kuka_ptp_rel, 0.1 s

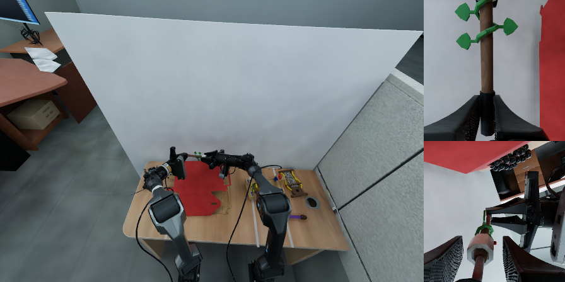R joints 12 113 -83 85 59 90, 426 138 225, 25 93 -29, -89 33 30, 41. L joints 34 105 -64 90 -61 12, 447 248 198, 84 -46 -27, -38 -16 -91, 15. Camera -120 79 924, 69 3 -72, 8 -100 3

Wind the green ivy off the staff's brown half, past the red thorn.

R: PTP_REL {A1 0.00, A2 0.00, A3 0.00, A4 0.00, A5 -0.05, A6 0.00}
R: GRIP(10.8)
L: GRIP(0.0)
